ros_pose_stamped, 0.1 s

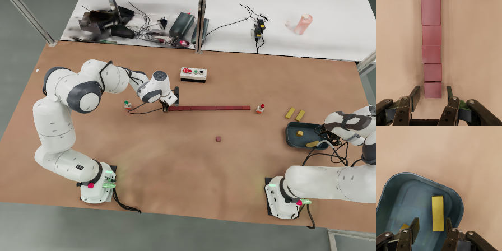R 298 -764 96, 0 0 -100, -93 -36 0, 48. L 462 187 17, -1 -1 -100, -99 -11 1, 47. Camera -141 14 1178, 39 1 -92, 8 -100 2
right_pose: {position: {x: 0.2983, y: -0.7641, z: 0.0959}, orientation: {x: 0.824, y: -0.566, z: -0.001, w: 0.001}}
right_gripper: {position: 0.0475}
left_pose: {position: {x: 0.4617, y: 0.1875, z: 0.0170}, orientation: {x: 0.745, y: -0.667, z: 0.000, w: 0.004}}
left_gripper: {position: 0.0469}

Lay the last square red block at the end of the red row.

right_pose: {position: {x: 0.2981, y: -0.7642, z: 0.0959}, orientation: {x: 0.824, y: -0.566, z: -0.001, w: 0.000}}
left_pose: {position: {x: 0.4613, y: 0.1902, z: 0.0243}, orientation: {x: 0.745, y: -0.667, z: 0.000, w: 0.005}}
left_gripper: {position: 0.0475}
